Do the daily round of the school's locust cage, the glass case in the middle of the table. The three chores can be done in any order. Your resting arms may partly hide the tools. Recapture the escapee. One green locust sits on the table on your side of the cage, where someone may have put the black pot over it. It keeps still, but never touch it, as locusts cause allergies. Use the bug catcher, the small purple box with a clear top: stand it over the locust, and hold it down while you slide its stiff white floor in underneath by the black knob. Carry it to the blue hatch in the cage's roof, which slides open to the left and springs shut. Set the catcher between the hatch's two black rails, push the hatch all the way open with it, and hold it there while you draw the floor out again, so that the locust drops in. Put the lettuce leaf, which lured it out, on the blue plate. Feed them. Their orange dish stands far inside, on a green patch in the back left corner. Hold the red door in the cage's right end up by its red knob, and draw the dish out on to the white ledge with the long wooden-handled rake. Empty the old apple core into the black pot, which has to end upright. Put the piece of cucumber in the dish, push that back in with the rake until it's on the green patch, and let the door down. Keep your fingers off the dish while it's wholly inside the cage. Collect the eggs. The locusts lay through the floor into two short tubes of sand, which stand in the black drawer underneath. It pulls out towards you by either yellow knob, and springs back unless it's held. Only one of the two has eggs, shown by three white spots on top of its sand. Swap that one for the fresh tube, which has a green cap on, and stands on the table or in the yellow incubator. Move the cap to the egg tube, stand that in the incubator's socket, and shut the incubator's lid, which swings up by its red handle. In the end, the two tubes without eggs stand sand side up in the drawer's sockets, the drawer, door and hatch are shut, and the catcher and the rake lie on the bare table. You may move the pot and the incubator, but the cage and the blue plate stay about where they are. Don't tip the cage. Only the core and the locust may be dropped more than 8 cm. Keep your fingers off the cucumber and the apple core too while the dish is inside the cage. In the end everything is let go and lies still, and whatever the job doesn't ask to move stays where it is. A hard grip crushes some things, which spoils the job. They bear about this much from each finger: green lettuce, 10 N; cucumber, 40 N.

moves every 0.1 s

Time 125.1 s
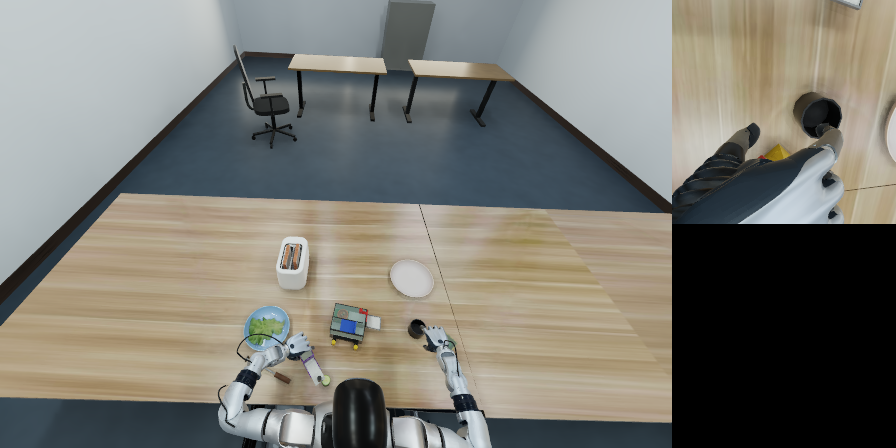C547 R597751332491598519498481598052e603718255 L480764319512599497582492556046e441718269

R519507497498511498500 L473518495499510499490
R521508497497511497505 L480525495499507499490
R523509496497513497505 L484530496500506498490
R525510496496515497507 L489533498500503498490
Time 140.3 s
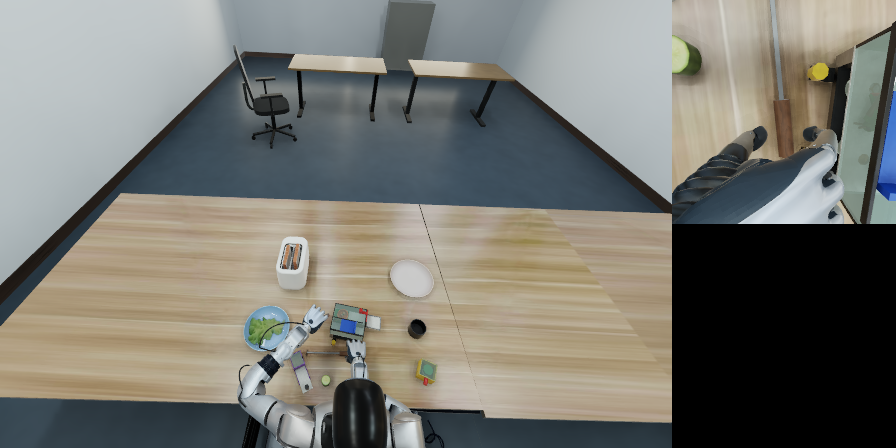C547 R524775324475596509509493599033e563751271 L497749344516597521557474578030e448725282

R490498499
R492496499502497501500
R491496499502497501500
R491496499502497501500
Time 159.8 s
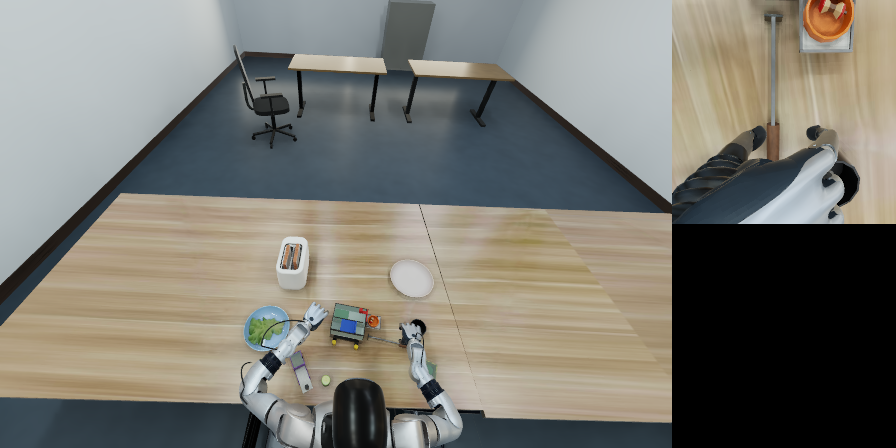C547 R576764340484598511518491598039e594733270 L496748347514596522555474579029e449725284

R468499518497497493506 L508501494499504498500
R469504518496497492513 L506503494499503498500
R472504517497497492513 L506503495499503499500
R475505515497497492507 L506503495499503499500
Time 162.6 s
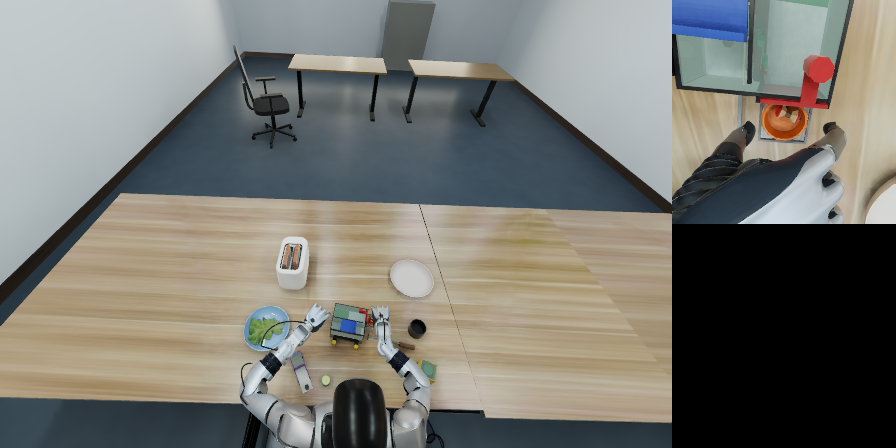C547 R553765355500600506506494600061e576734291 L498749345516596521557473578029e449726283

R499512500
R500512498
R500512498
R499511498
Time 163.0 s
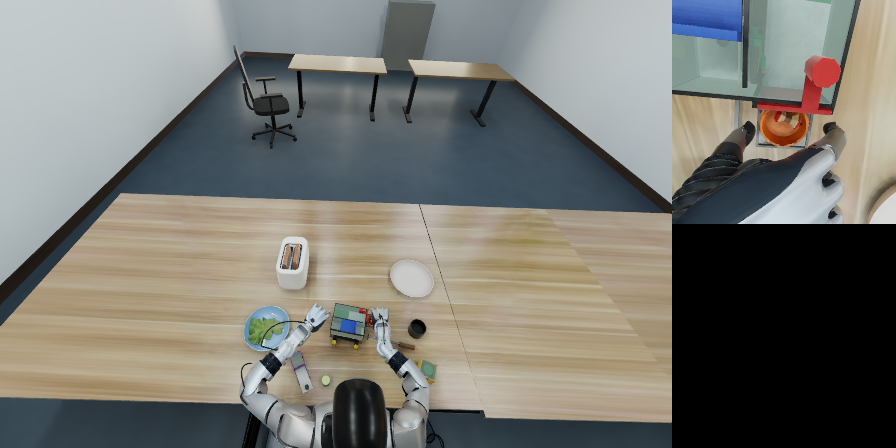C547 R553768355500600506506494600061e576735291 L498749345516596521557473578029e449726283

R499509499
R499508498
R499508498
R499506498
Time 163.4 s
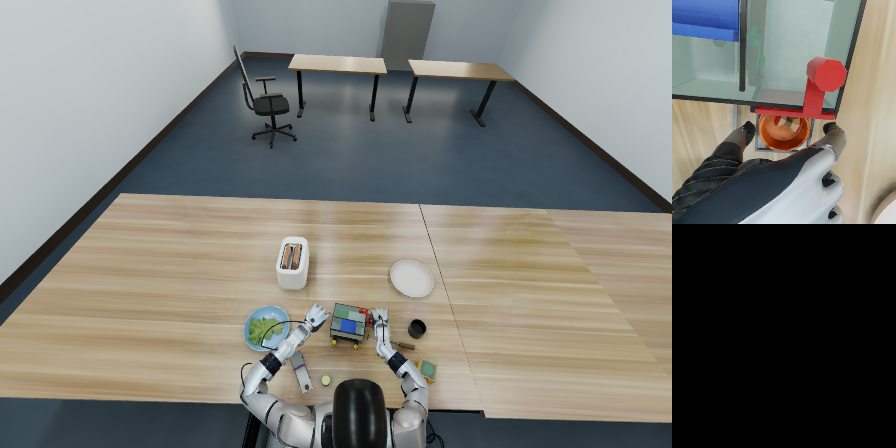C547 R553770355500600506506494600061e575736290 L498749345516596521557473578029e449726283

R499505498
R499504498499499500468
R499504498499499500468
R499504498499499500488
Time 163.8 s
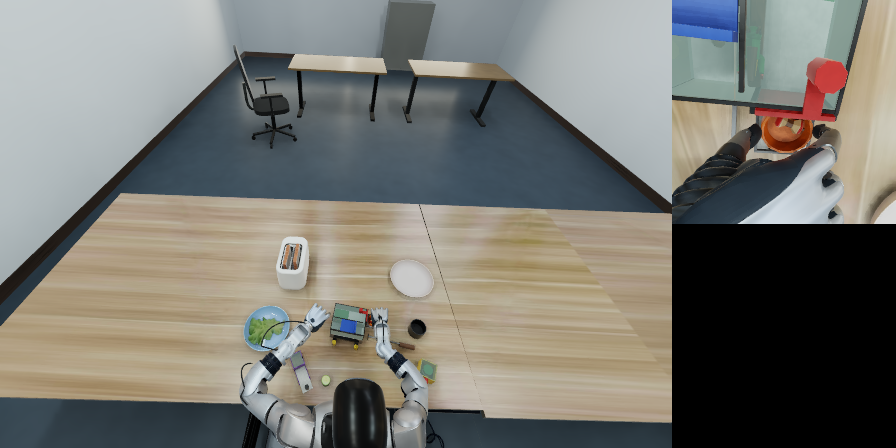C547 R553771356500600506505494600046e575736290 L498749345516596521557473578030e449726283

R499503498499499501488
R499503498498500501488
R500503498
R501503498
R500503498
R500503498
R500502498
R500503498
R500503498
R500503498
R500503498
R500503498
R500499498
R500496498
R502485498
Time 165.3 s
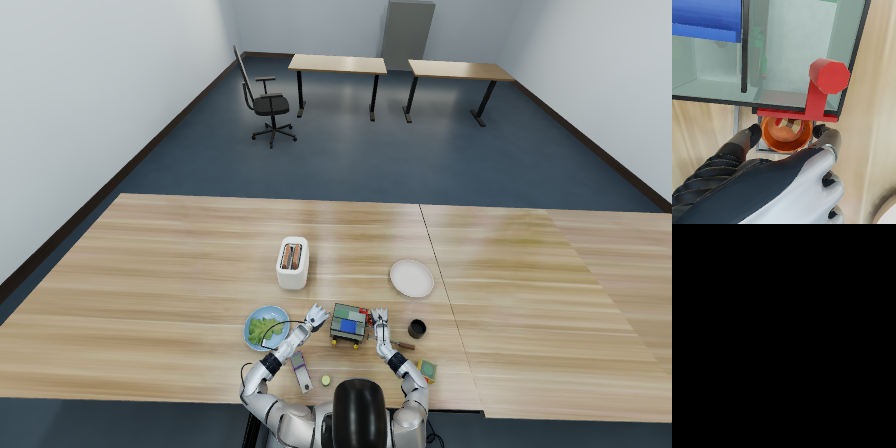C547 R553770355500600504505496600046e576735290 L498749345516596521557473578030e449726283

R504475498499501502490
R517475499498507506490
R529479499497513510490
R538486499496516513490
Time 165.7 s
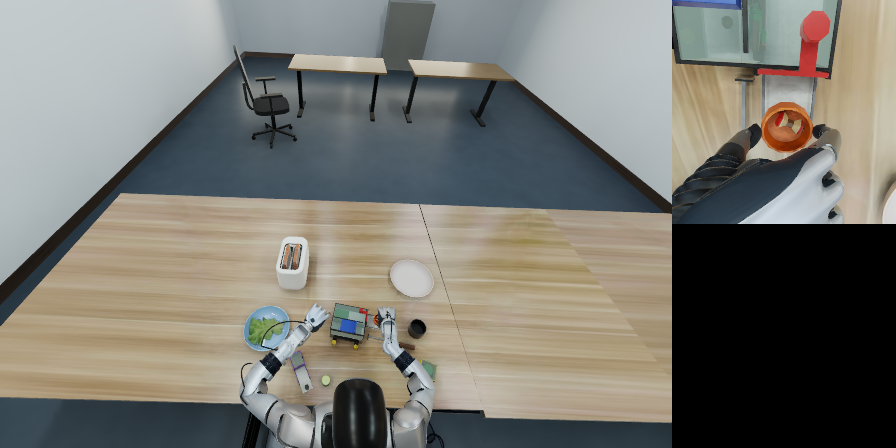C547 R560764354494600501514500599046e580733290 L498749345516596521557473578030e449726283

R540490498496517515490
R539492498496517515490
R540493499495518515490
R542493499495518514490
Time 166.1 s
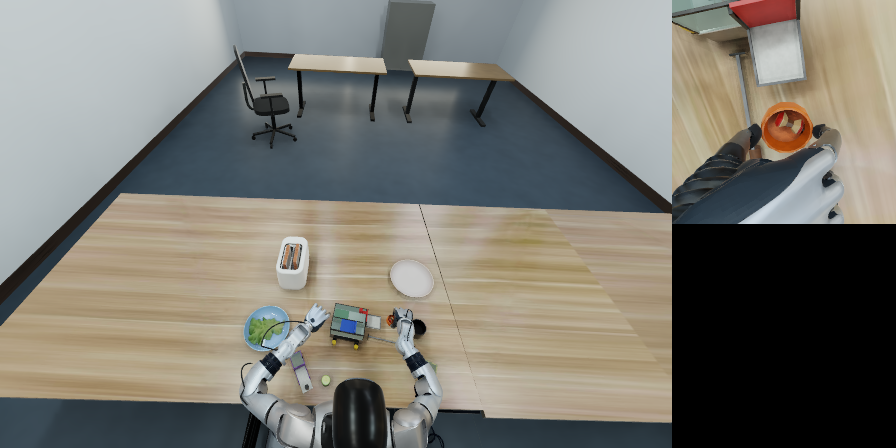C547 R574762353478597497534510594046e585731287 L498749345516596521557473578030e449726283

R542494498495517514490
R529495498497512510490
R524496499497510509490
R524496499497510508490
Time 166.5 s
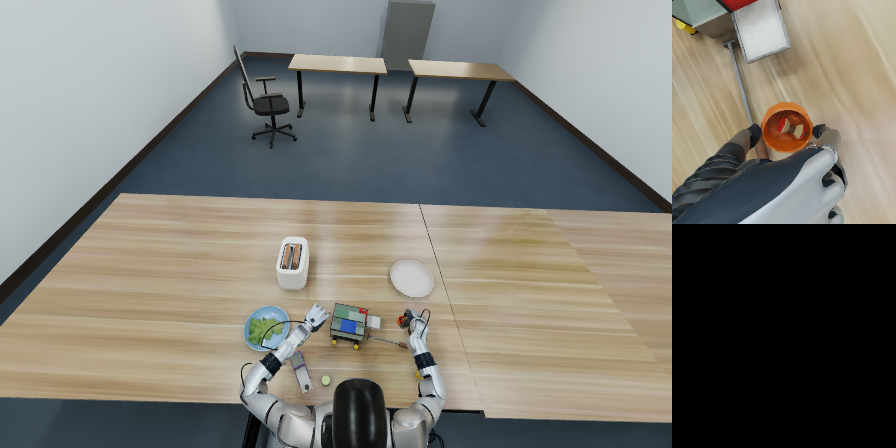C547 R584762351466594497546520587046e587729286 L498749345516596521557473578030e449726283

R527496499497511508490
R520495500499508506490
R515495500499506505490
R514495500499505505490
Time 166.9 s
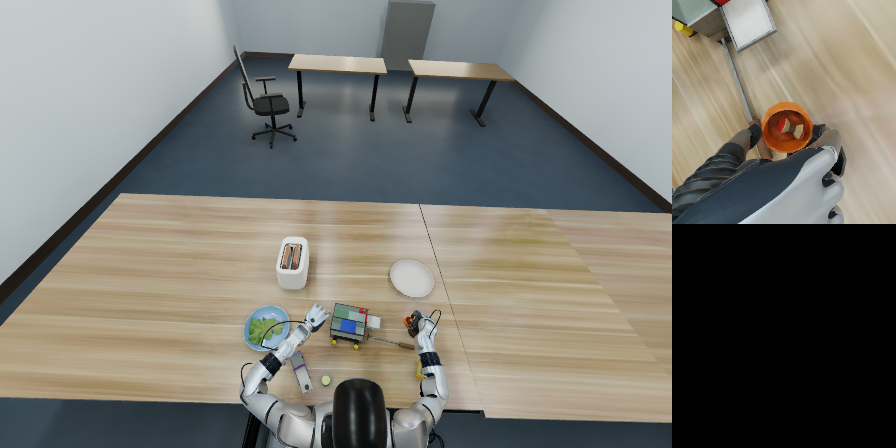C547 R590762351460591497552526582046e589728286 L498749345516596521557473578030e449726283

R513495501500505504490
R512495501500505504490
R511494501500505503490
R512494500500504503490
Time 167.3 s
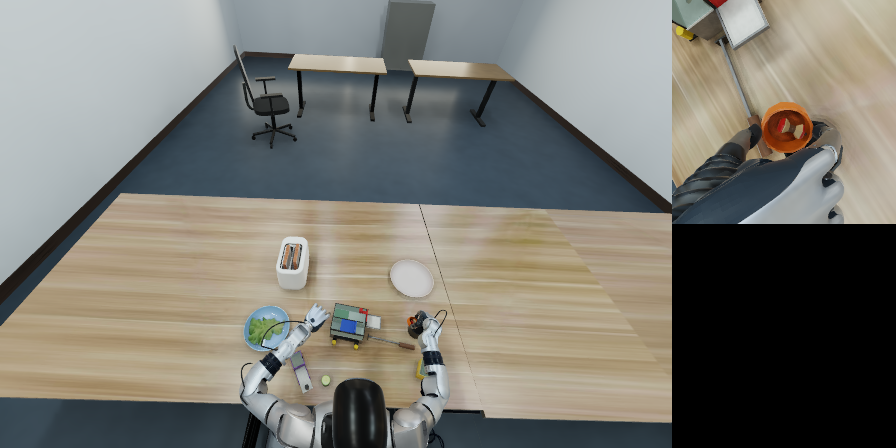C547 R594762351456590498555529578046e589726286 L498749345516596521557473578030e449726283

R511495500500504503490
R509495500500503502490
R506495501
R504496501
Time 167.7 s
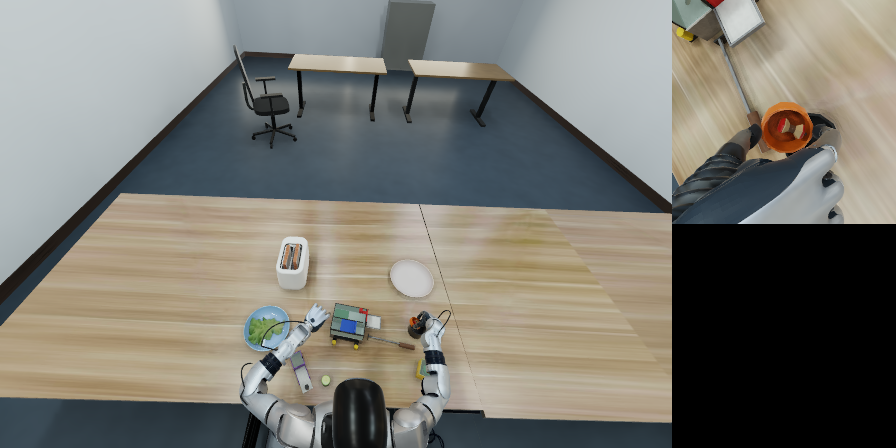C547 R596762350454589498556531577046e589726287 L498749345516596521557473578030e449726283

R503496501
R502495501
R502495502
R502495502
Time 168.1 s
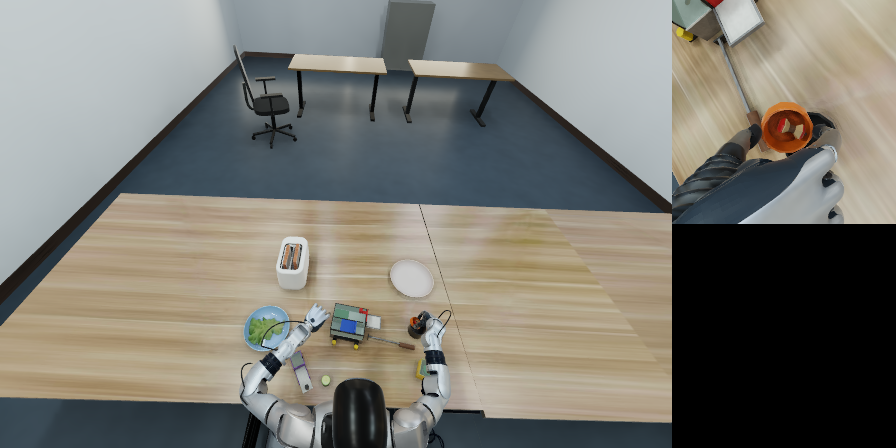C547 R596761350454589499557530577046e589726287 L498749345516596521557473578030e449726283

R502497501
hold
hold
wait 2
R500500500501505505490
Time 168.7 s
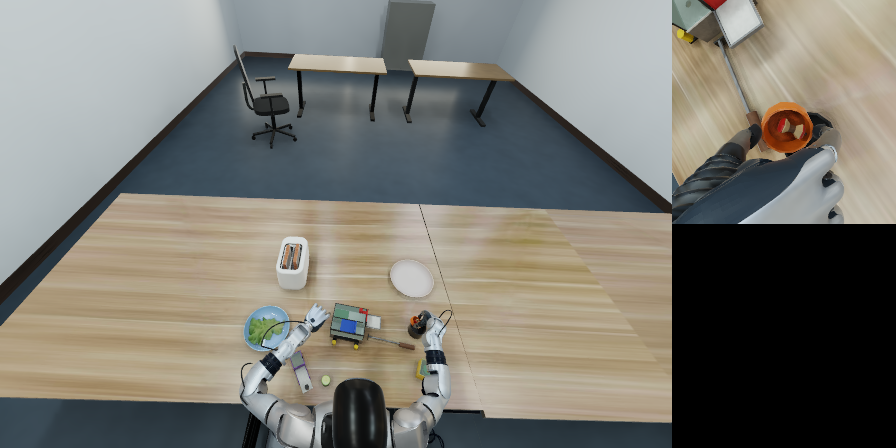C547 R597760351453588500557530577046e589725287 L498749345516596521557473578030e449726283

R501500500502509510490
R502501501503512513490
R501502501503512514490
R501502501503513514490
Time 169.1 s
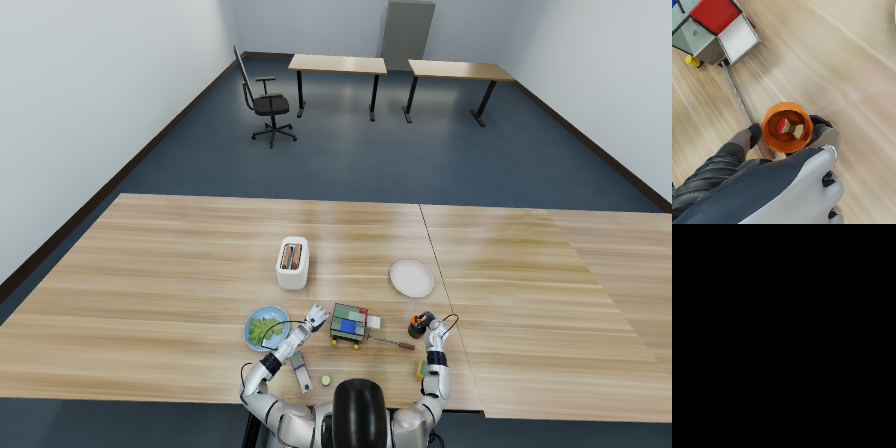C547 R597760351442581510562536570046e589726286 L498749345516596521557473578030e449726283

R500502501503513514490
R500502501503513514490
R500502501502512514490
R501502501502512514490
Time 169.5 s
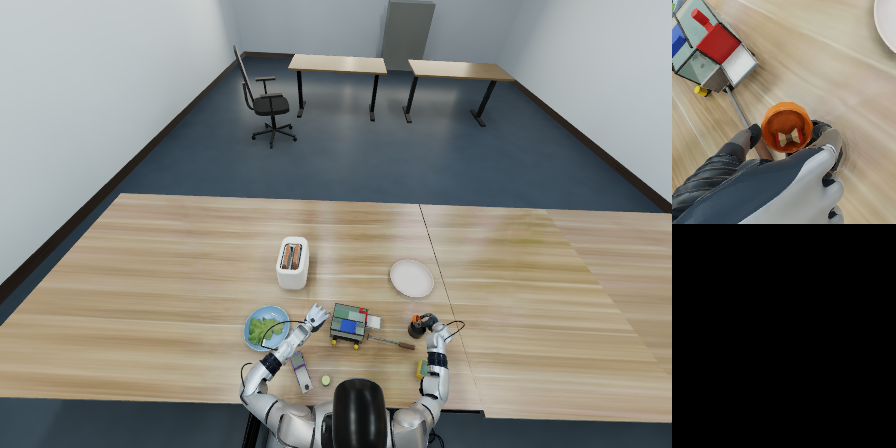C547 R598760351432570522565544562046e589728286 L498749345516596521557473578030e449726283

R501503501502512514490
R500502501503512514490
R500503500503512515490
R500502500503512515490
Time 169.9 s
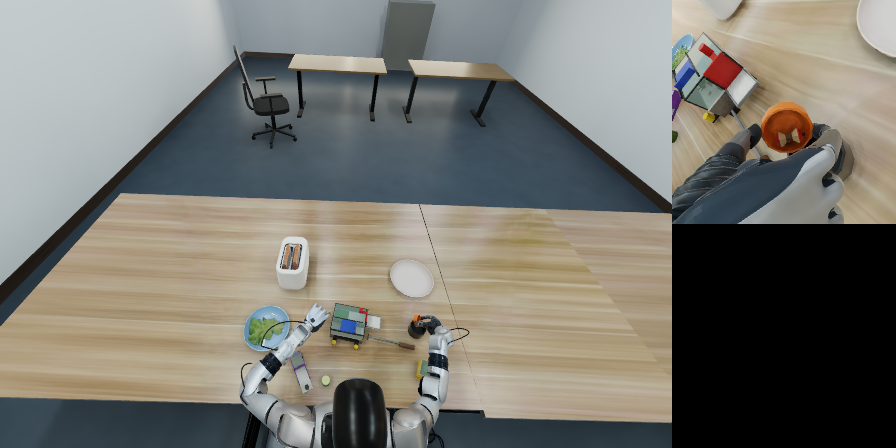C547 R599761351426557535566553554046e588729286 L498749345516596521557473578030e449726283

R499502501503512514490
R499502501502512514490
R500502501502512514490
R500501500504511514490
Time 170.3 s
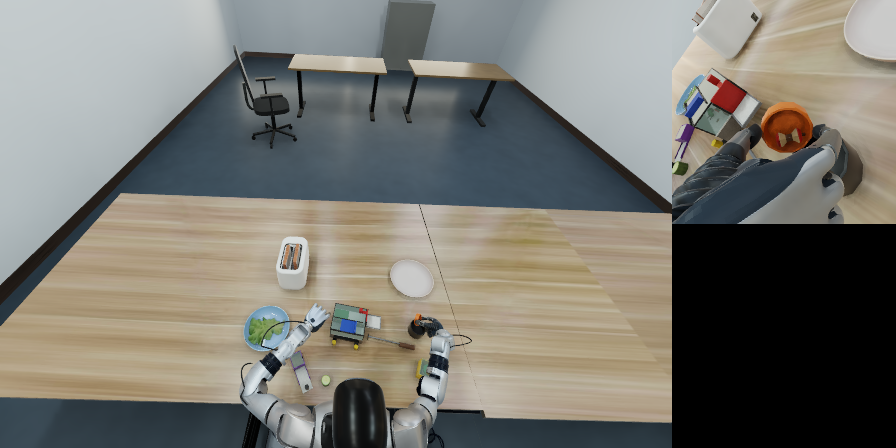C547 R599761352424542549564561547046e587731285 L498749345516596521557473578030e449726283

R500501499505510514490
R499499499507509514490
R499497501509508514490
R499497500510507514490
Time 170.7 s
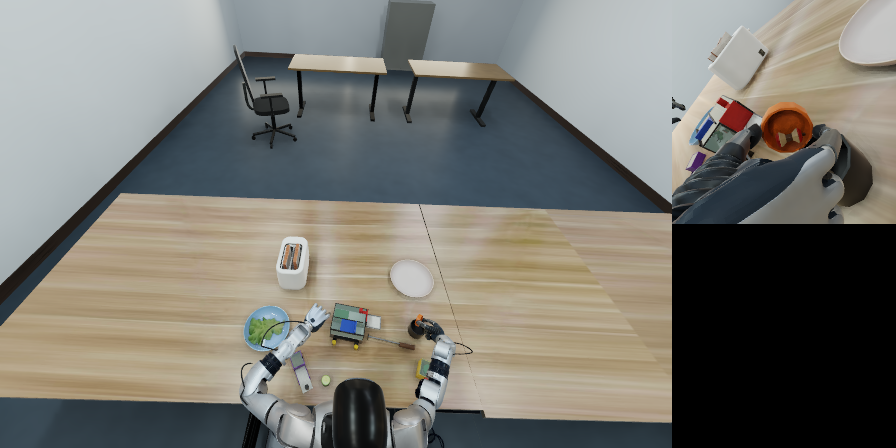C547 R600761351425525561558568544046e586734283 L498749345516596521557473578030e449726283

R500496500511507514490
R500494500512507513490
R499495501512507513490
R500494500512505513490
